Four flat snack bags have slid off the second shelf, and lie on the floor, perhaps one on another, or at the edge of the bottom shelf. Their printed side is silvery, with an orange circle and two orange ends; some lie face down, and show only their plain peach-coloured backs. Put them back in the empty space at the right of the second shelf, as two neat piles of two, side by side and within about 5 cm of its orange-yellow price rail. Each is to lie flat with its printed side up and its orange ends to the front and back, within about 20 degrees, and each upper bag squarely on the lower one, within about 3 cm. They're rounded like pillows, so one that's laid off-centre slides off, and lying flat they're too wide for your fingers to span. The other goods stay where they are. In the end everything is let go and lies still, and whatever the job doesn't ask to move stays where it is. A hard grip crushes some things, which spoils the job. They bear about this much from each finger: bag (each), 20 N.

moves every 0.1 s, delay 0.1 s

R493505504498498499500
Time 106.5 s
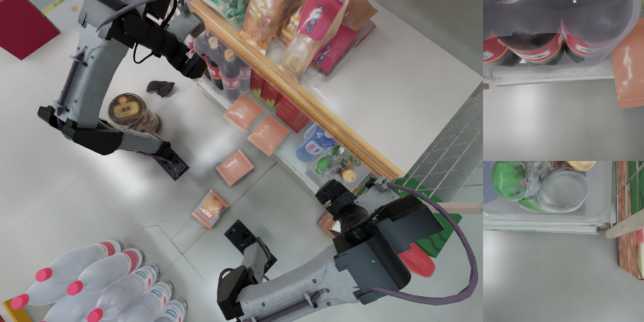C577 R568630256532589532572499430094 L463629359535586536570501428094

R485509507497495498500
R475518514494489494500
R469520519494485489500
R466526526492478485490
R467531530490475483490
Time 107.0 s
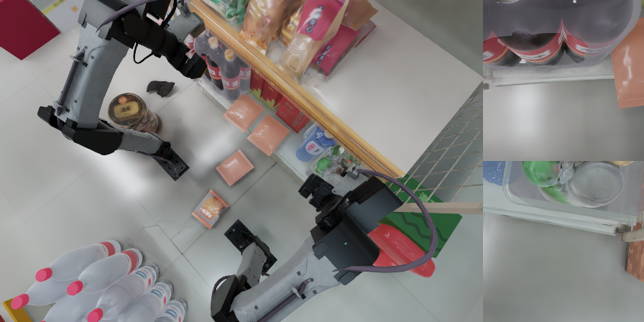C577 R555639266533588534586487450087 L463629359535586536570501428094

R469536534489472481487
R470538535488471479492
R470539535489470477488
R470539535490470475491
R469540533490471473489
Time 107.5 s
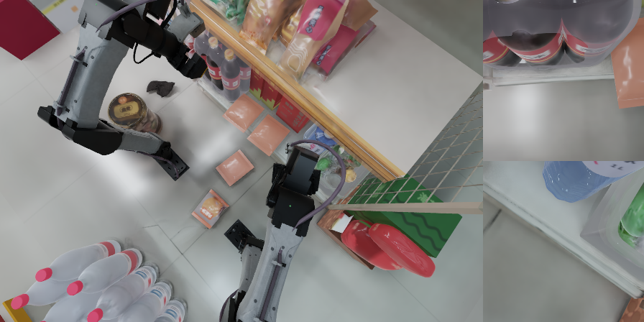C577 R539657284538582542592460494067 L463629359535586536570501428094

R468542533489471471493
R467544534489472469500
R467543533489472468500
R470537529490473468500
R472531526491474468500
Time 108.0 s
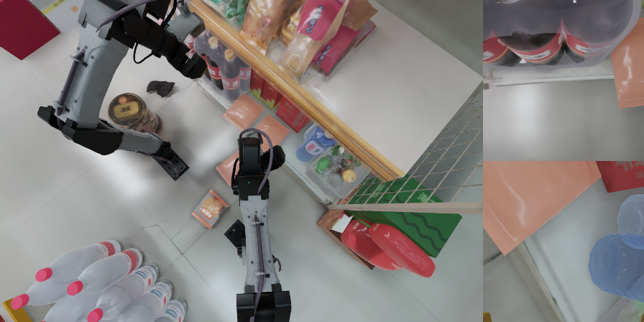C577 R521674302545570556567432531062 L463629359535586536570501428094

R478527519492479472500
R483526513492483475500
R492522505494490482500
R497519501495494487500
R501511498497497492500
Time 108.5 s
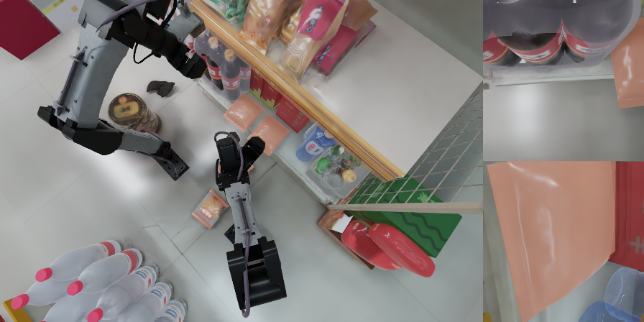C577 R514683307548563561543422545062 L463629359535586536570501428094

R501506498498498495500
R501502498499499496500
R500502498499500497500
R500502498
R500502498
